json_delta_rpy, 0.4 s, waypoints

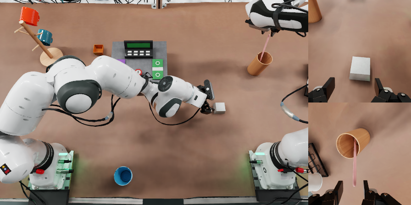R 564 -523 237, -3 -44 -90, 63 69 -35, 40. L 264 -262 70, 2 -71 -70, -100 -7 4, 74. Camera -99 22 1033, 36 1 -93, 0 -100 -1

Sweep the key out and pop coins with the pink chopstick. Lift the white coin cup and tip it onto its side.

{"right": {"position": {"x": -1.5, "y": -0.2, "z": 1.2}, "rotation": {"roll": -0.1, "pitch": -0.2, "yaw": 0.2}}, "left": {"position": {"x": -5.8, "y": -36.7, "z": -11.9}, "rotation": {"roll": -2.5, "pitch": -2.5, "yaw": -3.4}}}
